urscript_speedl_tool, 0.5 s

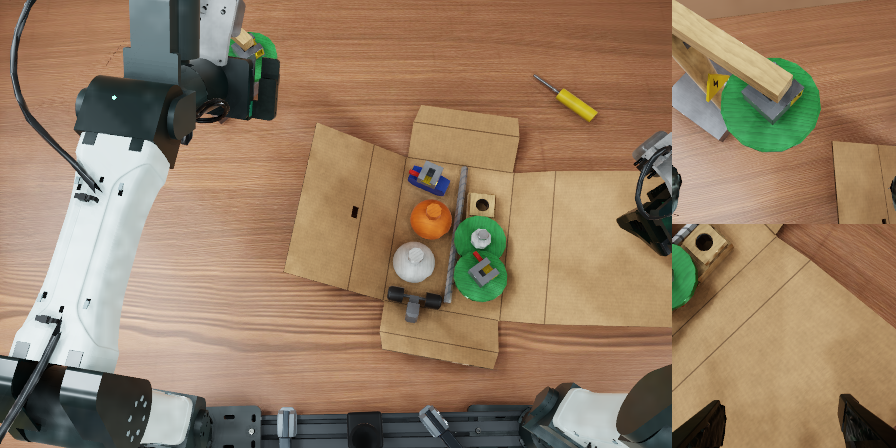R 362 717 254, -30 90 33, 79 4 61, 57. L -156 611 405, 18 74 64, 97 -4 -22, 94. Camera 890, -4 95 32, 100 5 0

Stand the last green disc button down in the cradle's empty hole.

speedl(in_tool([0.000, -0.001, 0.000, 0.00, 0.00, 0.00]), a=5) # right
rq_move(101) # right
speedl(in_tool([0.012, -0.005, 0.030, 0.08, -0.04, -0.02]), a=5) # left
rq_move(1) # left
